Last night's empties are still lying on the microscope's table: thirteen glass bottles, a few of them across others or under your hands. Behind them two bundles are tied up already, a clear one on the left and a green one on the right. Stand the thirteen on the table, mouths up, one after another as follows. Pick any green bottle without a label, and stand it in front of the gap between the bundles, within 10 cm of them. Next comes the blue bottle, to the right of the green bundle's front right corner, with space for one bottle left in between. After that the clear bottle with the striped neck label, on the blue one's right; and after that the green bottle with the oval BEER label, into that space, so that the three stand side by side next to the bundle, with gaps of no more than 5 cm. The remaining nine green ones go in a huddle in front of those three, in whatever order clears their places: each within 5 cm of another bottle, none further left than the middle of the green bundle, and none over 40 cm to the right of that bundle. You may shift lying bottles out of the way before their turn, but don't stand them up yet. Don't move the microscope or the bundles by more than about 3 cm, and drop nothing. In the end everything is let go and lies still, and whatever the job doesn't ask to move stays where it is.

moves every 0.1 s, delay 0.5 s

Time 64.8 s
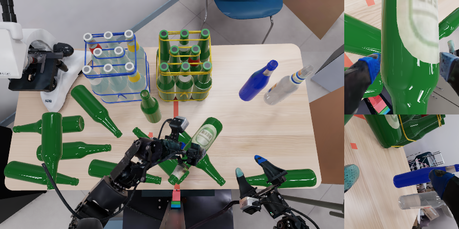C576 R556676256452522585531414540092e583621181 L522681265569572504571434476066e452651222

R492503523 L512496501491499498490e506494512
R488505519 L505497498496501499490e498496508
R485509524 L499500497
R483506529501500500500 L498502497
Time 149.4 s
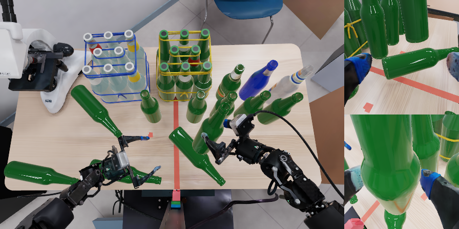C576 R531666280432548556572528564066e592621208 L485679263592513536536502407091e422634209

R532510501505510495490 L484505505506507512500e494488512
R528509501504508494490 L485503506505505510500
R529511499503508494490 L486502508505505509500
R532510499506510494490 L484505506506507512500
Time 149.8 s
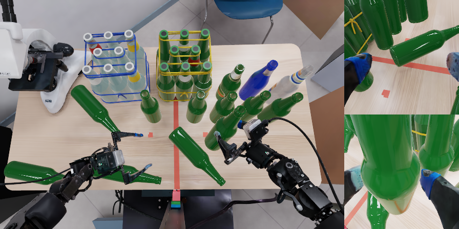C576 R542669281443548566581520555066e594617205 L479681265592522531529514405091e420630211

R528510499504509494490 L487502507505504508500
R527514498503509494490 L486503507505505509500
R529516498506510494490 L483505507506507512500
R523514498504509495490e492514490 L486502507504504508500
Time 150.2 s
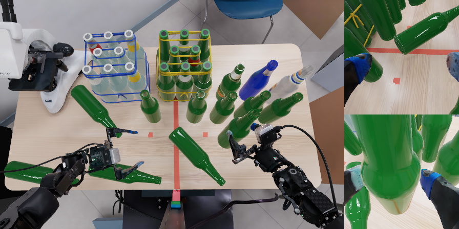C576 R551672282452546575587514547066e594615203 L474683266590535525517524404091e418627214

R514525497500505496490e488521493 L487502507504505509500
R508530500502503498490 L483505507505508513500e498490510
R507522501502503498490 L487501508504504508500e498491508
R505510500 L486501508504505509500
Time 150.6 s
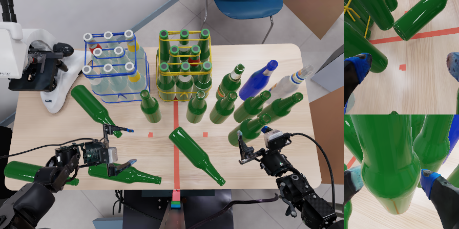C576 R562676282467541585594505535066e592618201 L468685269586547521504534406091e418625217

R502501502 L483504508505508513500
L480503512507508515500
L480503512506508515500
L481504511505508515500
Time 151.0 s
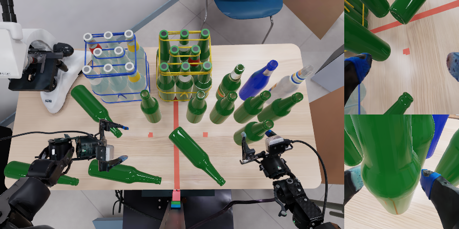C576 R567686281474542587596502528066e589625198 L462686272580557517493538408091e417623219

L482503512505508515500
L483503512504508516500
L485504512504508516500
L488505512504508515500
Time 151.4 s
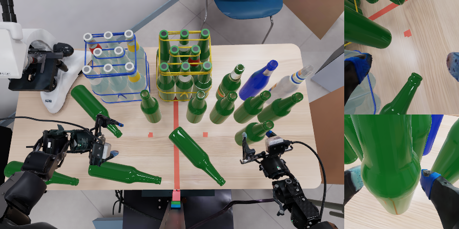C576 R567686282474541587596501528066e588626198 L454688275568572513473542413091e417621222

L488507511503508516500
L490509511502508516500
L492509510502507515500
L497506507501505509500
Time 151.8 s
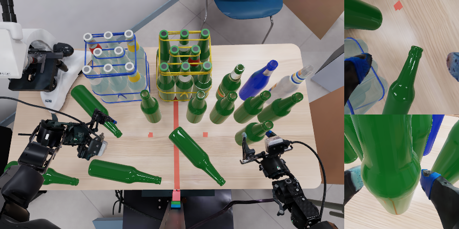C576 R567686282474541587596500528066e588626198 L445690279551586511453538420091e417619225

L501507504500503505500
L501509503500502504500e506510502
L502509501500501503500e506511501
L504508500499500501500
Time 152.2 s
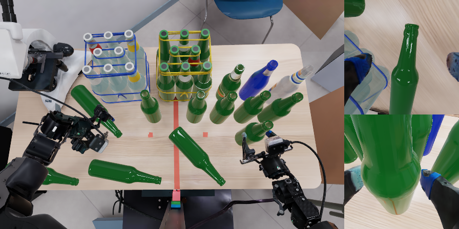C576 R567686282474541587596500528066e588626198 L440693283531595509437527427091e419619229

L502509500499501502500
L501508502500501503500
L501508502500501503500
L502505500
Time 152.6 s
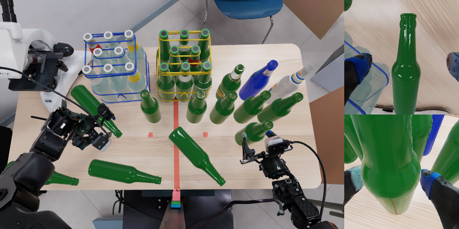C576 R567686282474541587596500528066e588626198 L440696284524597509433523430091e421621231

L502503499
L501502499
L501501499
hold
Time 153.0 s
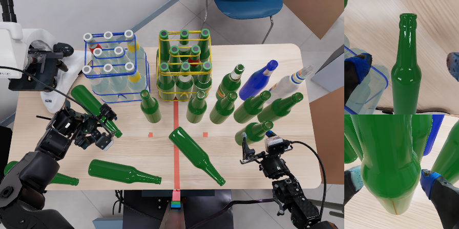C576 R567686282474541587596500528066e588626198 L440699285521597509431521430091e422623232

L501501499
hold
R500500500499500500528 L501501500500501500466
R500500500500500500528 L501501500500501500466
R499500499500500500523 L501500500500500500479
R500501499499500500506
R500502499
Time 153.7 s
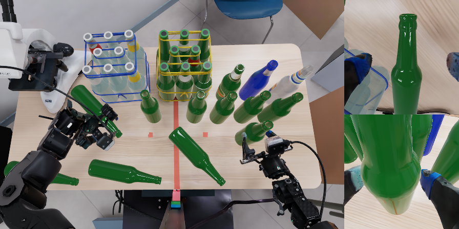C576 R567686282474541587596500528066e588626198 L440699285521597508431521430091e422623233

hold
hold
R503496488 L503514501
R506491478 L505528502
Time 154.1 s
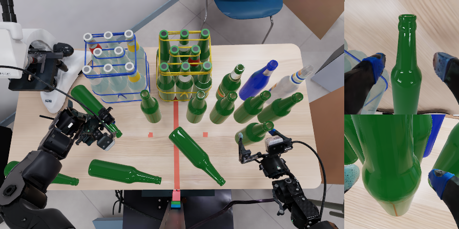C576 R567685282474540588596500529092e588625198 L440699285520598508431520431058e423624233

R507492471 L506531501
R506494472 L503526500
R506496476 L502520501
R504498487 L501512500
R504500490 L499504500
R504500489
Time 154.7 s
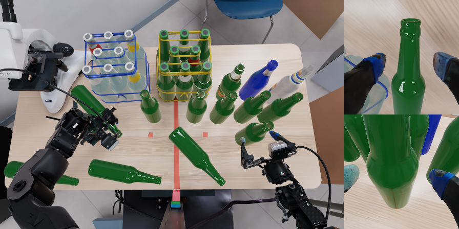C576 R569683275474540588596500529092e590621196 L442707286521597508431521431058e426627235

R505502488 Le501504497
R504502491 Le501504497
R504501492 L503500500
R504501492
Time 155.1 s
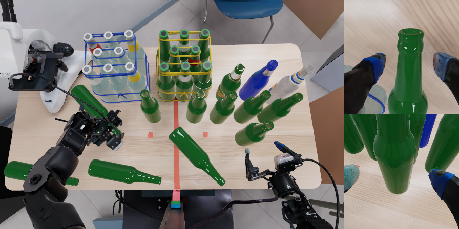C576 R571682269473541587596500529092e592615194 L443713286521598508431520430058e430631237

R504502492
R504502493
R503501495
R501500497
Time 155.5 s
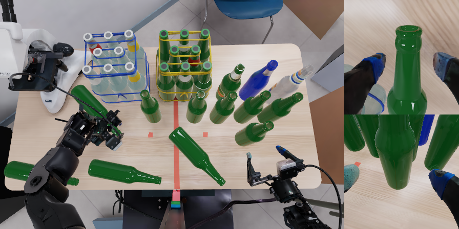C576 R572682265474540588596501529092e592614193 L443713286520598508431520431058e430631236

hold
hold
hold
hold
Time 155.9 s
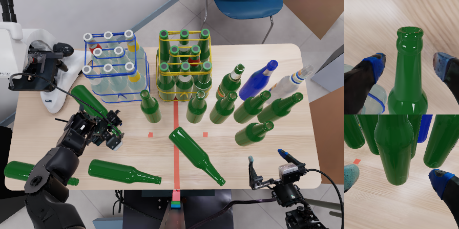C576 R573682263474541588596501529092e592613192 L443713286520598508431520431058e431631236

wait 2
L500500500500500500460
L500500500500500500460
L500500500500500500460
L499500500500500500467
L499500500500500500466
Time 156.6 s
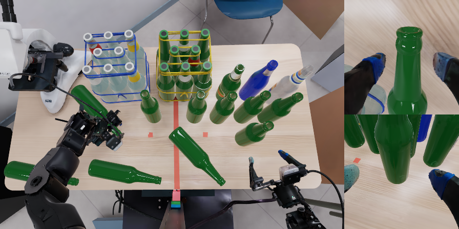C576 R573682262474541587596501529092e592613192 L443713286520598508431520431058e431632236

L500500500500500500466
L503486496500498498490
L505472492500496496490
L513473487500491493490
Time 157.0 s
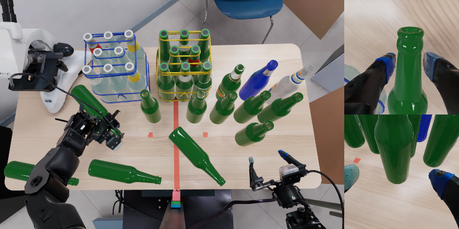C576 R573682262474541588596501529092e592613192 L443713286520598508431520431034e430631235

L519480485500487491490
L525487481498485490490
L524491480496485491490
L522493480494486493490
L523492482494485494490
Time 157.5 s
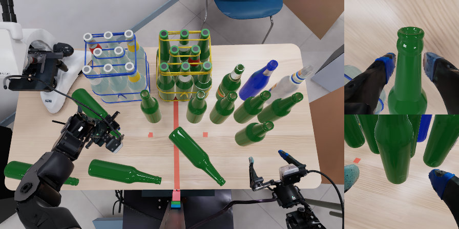C576 R573682262474541588596501529092e592613192 L445706283525597508437522425034e425629231

L525490485494485495490
L527487487493485495490
L529483489492486495490
L531478493492486495490
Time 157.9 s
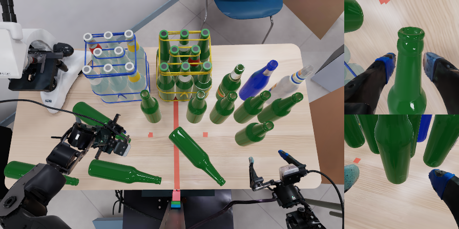C576 R573682262474541588596501529092e592613192 L456702276535593512460526412034e421626226

L533468499491487495490
L535460504491488495490
L534450507495492493490
L528446507497494493490
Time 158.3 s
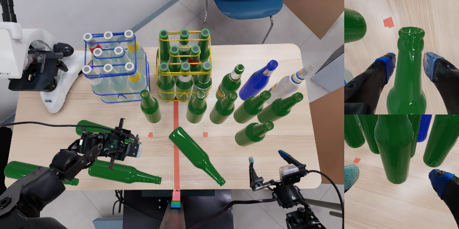C576 R573682262474541588596501529092e592613192 L467698270539592510484518403034e420624226

L517443503499496493490
L510442499501498493490
L505443493502499491490
L504444488502499489490
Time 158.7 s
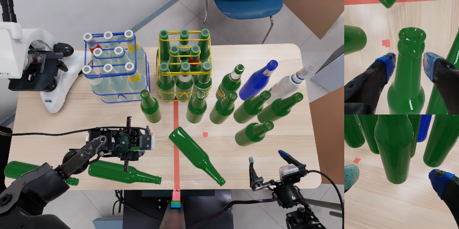C576 R573682262474541588596501529092e592613192 L480684268545589503502502400034e420623228

L510451484502499485490
L516457482503499483490
L519470483502499483490
L518482486501500485490
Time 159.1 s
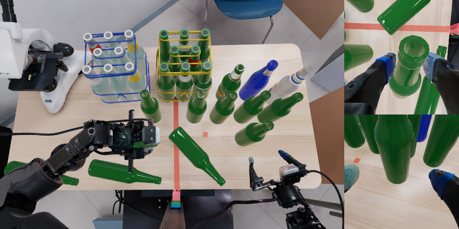C576 R573682262474541588596501529092e592613192 L485662266555584502505499400033e418617228

L515489490500500488490
L509492494500500492490
L508492495500500493490
L508493496501500493490
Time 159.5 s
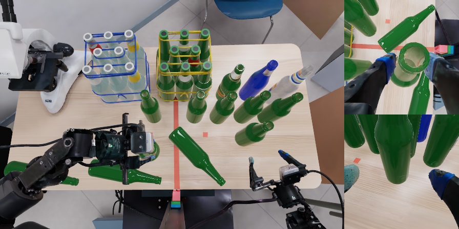C576 R573682262474541588596501529092e592613192 L491646260571570505506500400033e414611223

L509492495501500492490
L508492495500500493490
L507493496500500494490
L507493497500500494490
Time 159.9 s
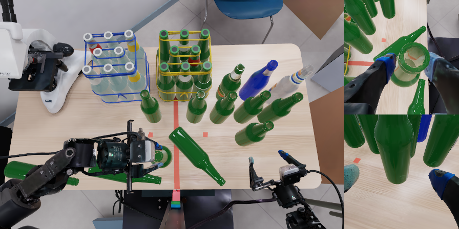C576 R573682262474541588596501529092e592613192 L495644256579562504506499400033e413611220

L508492496500500493490
L506493497500499494490
L504495498500499496490e499494500
L502496500e499494501
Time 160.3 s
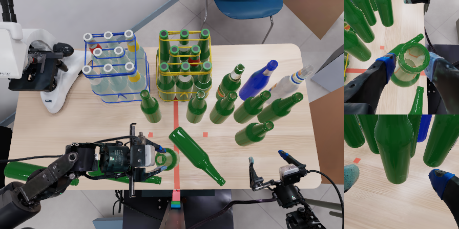C576 R573682262474541588596501529092e592613192 L498643254583556504505499400033e413611219

L501494501
L502493502
L502494501
L502496500
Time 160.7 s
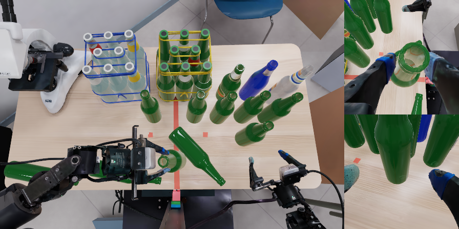C576 R573682262474541588596501529092e592613192 L500642253586551504505499400033e413611218

L501497500
hold
hold
hold
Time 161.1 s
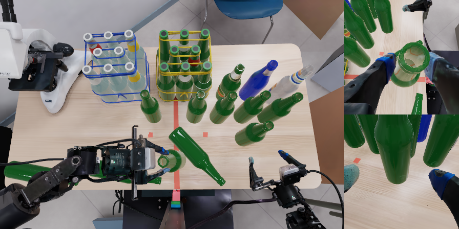C576 R573682262474541588596501529092e592613192 L500642253586551504505499400033e413610218

hold
L512499509500499502490
L525499517499498503490
L520497513
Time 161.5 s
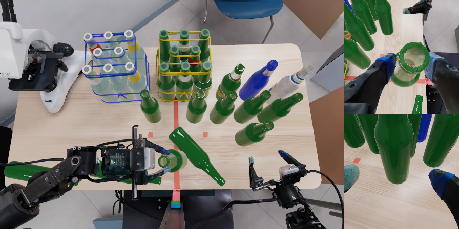C576 R573682262474541588596501529092e592613192 L500641253586550504505499400033e413611220

L520497512501499500490
L524499517501497501490
L527496517
L528498515500498501490
L530501517500496502490
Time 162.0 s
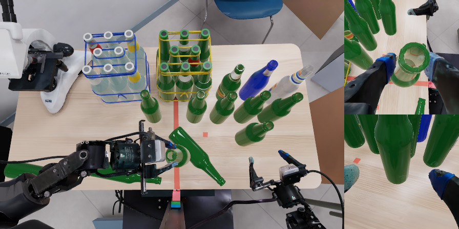C576 R573682262474541588596501529092e592613192 L506640258586551506508498400033e416614227

L530500516500496501490
L530504515500496502490
L530510515499496503490e534517518
L528511514499497503490e533517514
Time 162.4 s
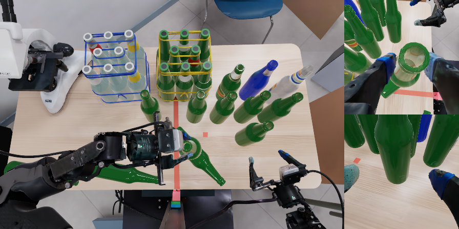C576 R573682262474541588596501529092e592613192 L516640264584553509512498401033e424619237

L528513513498496502490
L529517514499495503490
L526519512499495504490
L523521511499496503490
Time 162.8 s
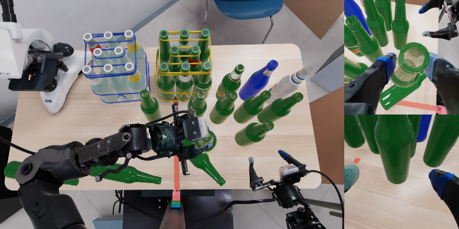C576 R573682262474541588596501529092e592613192 L528642270582555513518497402033e435623247

L520521510500497503490
L517520509500497503490e523514497
L512514506500498503490e518513495
L507512503
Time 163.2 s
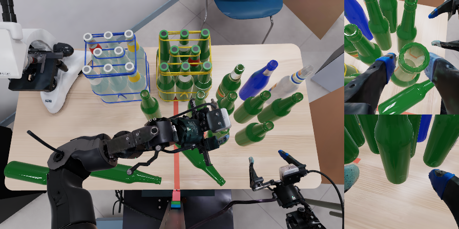C576 R573682262474541588596501529092e592613192 L539648275579558517524495403033e447628251

L504511501
L502512502
L503510500501500501490
L503508499e506509494
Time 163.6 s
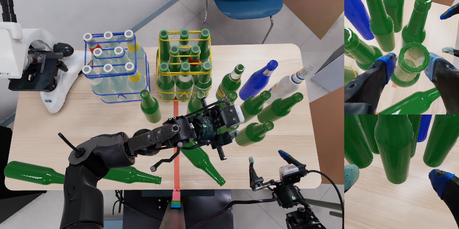C576 R573682262474541588596501529092e592613192 L545655279576561520529495404033e454631252

L503507499e506509494
L503507500
L503507500
L503503500
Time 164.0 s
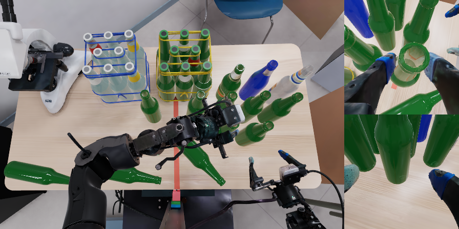C576 R573682262474541588596501529092e592613192 L546660280576562520529495405033e456634251

L502502498
L501502498
L501502498
L501502498
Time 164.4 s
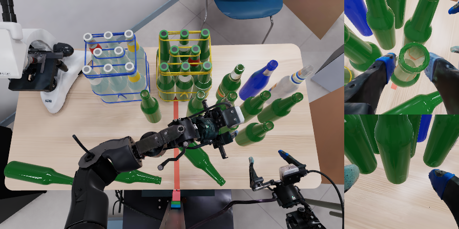C576 R573682262474541588596501529092e592613192 L546662281576562521530495405033e457635249

L501502498
L501502499
L500502499
L499502500
hold
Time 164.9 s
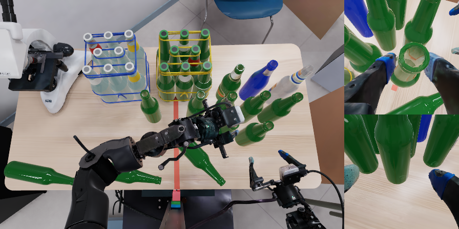C576 R573682262474541588596501529092e592613192 L547662280576561521530496405033e458636249

R487505496498497496500 L499501500500500501540
R473510492496493493500 L499501500500499501540
R469510492496493494500 L499501500499499501534
R469509492496493494500 L491495498499500500515
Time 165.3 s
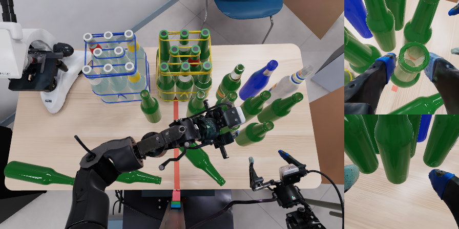C576 R573682262474541588596501529092e592613192 L547662280576561521529496404033e458636249

R466510491496492493500 L482488496
R468508492496493494500 L480486497
R468508492496494494500 L476489495501500503500
R466508491496493492500 L470490493501501505500
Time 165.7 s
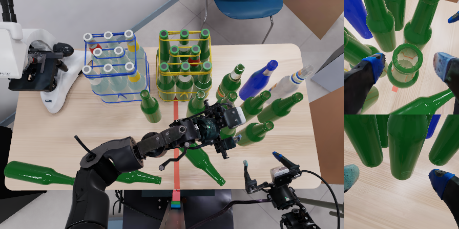C576 R566685260471546584593493536092e592614192 L547662280576561521529497404071e457636249

R468507491496493494500 L471492494501501504500e479498493
R470505493497494495500 L471499493502502506500e479499491
R471506493497494493500 L467506489501504508500
R469507492496494493500 L463510488501504509500
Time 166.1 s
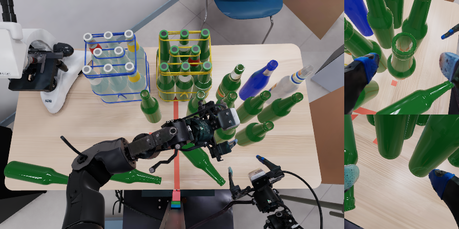C576 R555690256469555578587484546092e591616192 L541658277576562520528497404074e451635248

R471507495496494494500 L465513488501503509500
R472508498497494494500 L466515487501504509500
R473508499497494493500e485520498 L466516487501504510500
R483505499498497497500e489513497 L478511491500502507500
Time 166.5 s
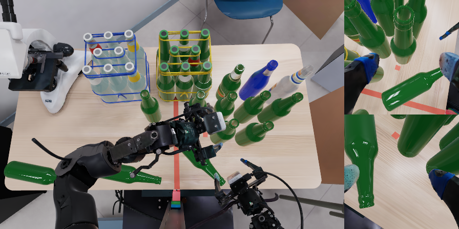C576 R543693251468562571580477556092e588621192 L528656274571568519524501403074e443633245

R488506504499499499500 L480512491501502506500
R490510508499498498500 L472516489501503508500
R488513509498498498500 L466519487500503511500
R494509506 L479511491500502507500
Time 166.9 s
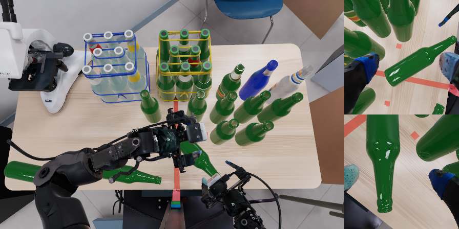C576 R533697249470570565571470564092e585627191 L515661270563576517519506402074e434631241

R497503502 L479511490500502507500e490499488
L472515488501503509500e487497484
L466518487500503510500
L479511491500502506500
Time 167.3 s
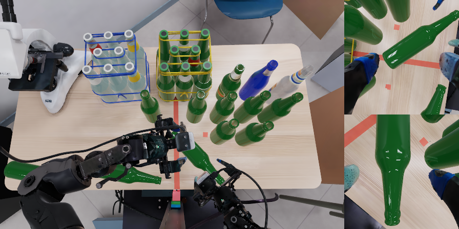C576 R528700251470571564569470566092e581632191 L505666266556582516514509401074e428629236

L480511490500502507500
L474513487500503509500
L466516484500503511500
L479510489500502506500
